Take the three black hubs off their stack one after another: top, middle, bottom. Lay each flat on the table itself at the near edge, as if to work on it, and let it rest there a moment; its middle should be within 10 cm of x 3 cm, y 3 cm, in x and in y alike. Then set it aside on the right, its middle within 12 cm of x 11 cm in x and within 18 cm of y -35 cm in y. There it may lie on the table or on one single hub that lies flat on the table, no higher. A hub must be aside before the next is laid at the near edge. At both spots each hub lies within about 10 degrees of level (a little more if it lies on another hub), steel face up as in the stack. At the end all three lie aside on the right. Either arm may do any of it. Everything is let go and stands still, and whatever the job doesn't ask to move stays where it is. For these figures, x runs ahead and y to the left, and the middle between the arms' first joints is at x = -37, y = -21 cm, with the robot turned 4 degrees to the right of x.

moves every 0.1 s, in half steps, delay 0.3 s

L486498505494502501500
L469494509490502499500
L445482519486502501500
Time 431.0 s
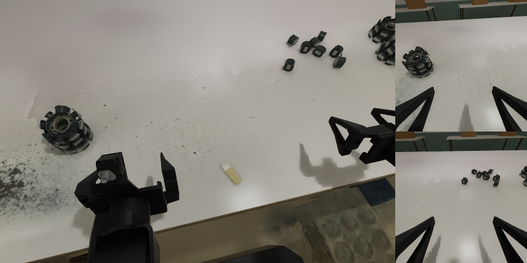C561 R581588309480538590598500522099e619597199 L470589284481540590598502520100e483597168

L420478525482500504500
L414478528482500504500
L416482523480502502500
L418486523478502500500
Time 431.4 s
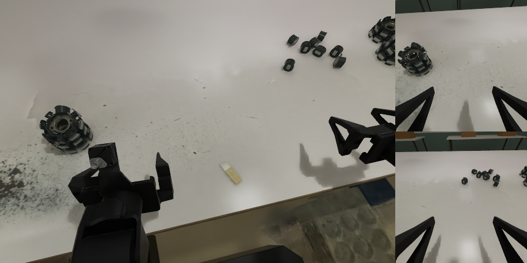C561 R581588309480538590598500522099e619597199 L467589285485550586599501516100e478595172

L412484524478500502500
L414482526480500502500
L414484524478500502500
L414488524478500500500
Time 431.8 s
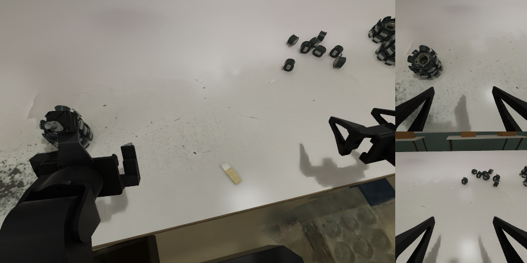C561 R581588309480538590598500522099e619597199 L454587290489563577599503512100e464590181

L414486524478500500500
L420492523478500500500
L430496522482500500500e437442534
L447502519484502499500e446448523
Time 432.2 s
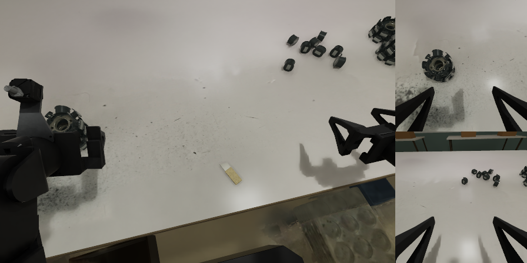C561 R581588309480538590598500522099e619597199 L438584295491576565600504508100e451581191

L457510514486500503500
L469512515492500501500
L477514514492500501500
L477510510494500501500e475470508
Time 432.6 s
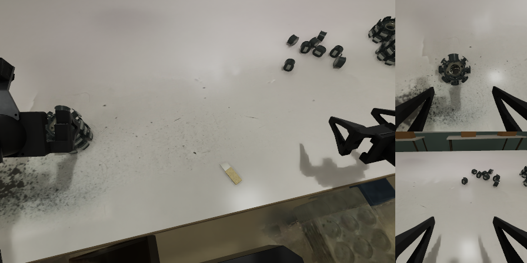C561 R581588309480538590598500522099e619597199 L429584298492581558600505507100e443573197

L477502510496500500500e470468507
L476500502494498505500
L484502505
L493506509
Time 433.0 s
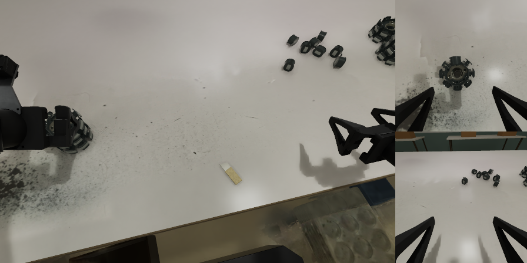C561 R581588309480538590598500522099e619597199 L426587301494584554600504505100e440570200

L491510509
L493508509e486484503
L495502506e486484501
L492498501
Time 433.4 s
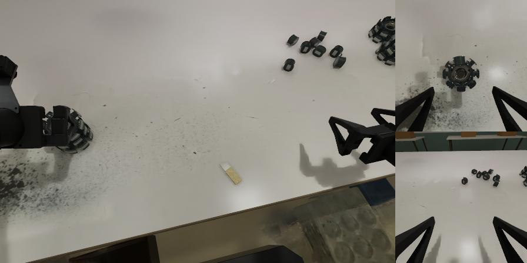C561 R581588309480538590598500522099e619597199 L424588302493585553600505506100e438568200

L486492499
L488492501
L488492501
L488492501
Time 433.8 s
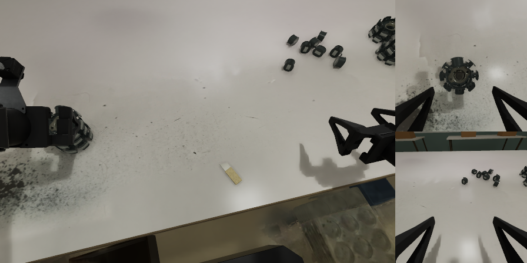C561 R581588309480538590598500522099e619597199 L426590302494585553600504505100e437567200

L490494499
L496498498
hold
hold
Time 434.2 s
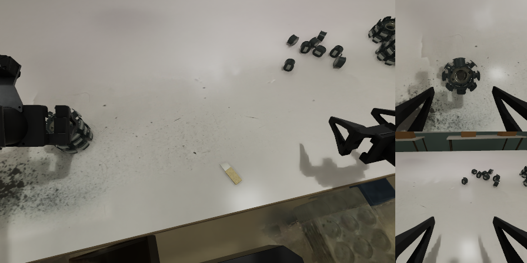C561 R581588309480538590598500522099e619597199 L424588303493585553600505506100e437566201

hold
L498510504
L497520508
L497524510
L501520512
L505516514
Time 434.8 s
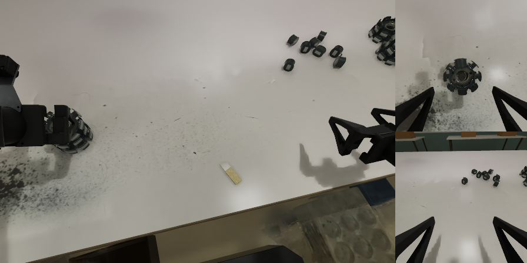C561 R581588309480538590598500522099e619597199 L423590303492584553600505506100e437566201

L507516513
L511514511
L513514511
L515514515
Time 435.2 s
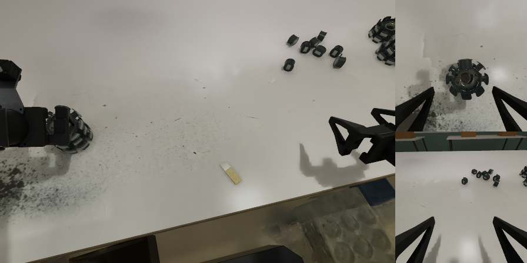C561 R581588309480538590598500522099e619597199 L421593304491584553600506507100e437566202

L515516515
L517512513
L517506511
L517504509
